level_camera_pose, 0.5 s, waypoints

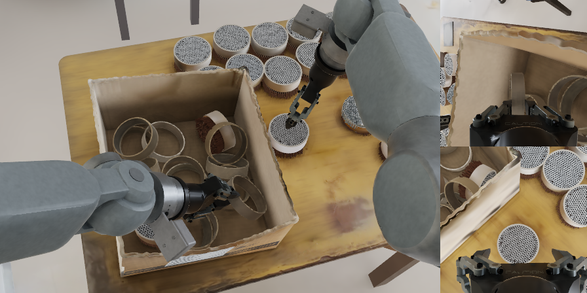R 203 750 541, -14 99 8, 49 0 87, 101. L 67 764 347, 58 73 35, -63 68 -37, 23. Camera 870, 5 86 51, 100 -6 0
R551688385486599508549500587101 L517691337558573535437568463023

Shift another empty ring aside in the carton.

R551688385486599508550500587101 L517691335559574532434567466000
